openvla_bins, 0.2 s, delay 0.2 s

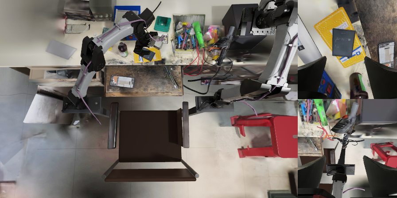R 437 -296 718, -3 -32 95, 100 -2 2, 87. L -21 -298 962, 39 34 85, -37 91 -19, 87. Camera 1058, 0 -18 -98

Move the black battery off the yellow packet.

128 128 128 128 128 128 255 128 129 134 128 128 128 255
